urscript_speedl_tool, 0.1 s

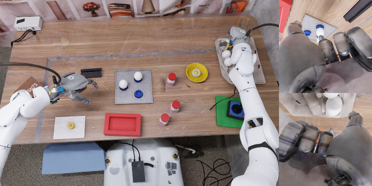R 451 933 674, -3 97 24, -63 17 -76, 53, tips -56 -132 233, -52 -196 234, -19 -137 131, 1 -142 128, 18 -151 119. L -214 881 346, 17 98 -5, 25 0 97, 54, tips -84 133 223, -84 198 223, -42 139 132, -21 145 131, -2 149 119. Camera 1036, 0 93 37, 100 0 0

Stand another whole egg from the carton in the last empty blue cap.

speedl(in_tool([0.021, -0.033, -0.002, 0.00, 0.02, 0.04]), a=5) # right
rq_move(103) # right
set_thumb([0.000, 0.000, 0.000]) # right
set_index([0.000, 0.000, 0.000]) # right
set_middle([0.000, 0.000, 0.000]) # right
set_ring([0.000, 0.000, 0.000]) # right
set_little([0.000, 0.000, 0.000]) # right
speedl(in_tool([0.000, 0.000, 0.000, 0.00, 0.00, 0.00]), a=5) # left
rq_move(104) # left
set_thumb([0.000, 0.000, 0.000]) # left
set_index([0.000, 0.000, 0.000]) # left
set_middle([0.000, 0.000, 0.000]) # left
set_ring([0.000, 0.000, 0.000]) # left
set_little([0.000, 0.000, 0.000]) # left
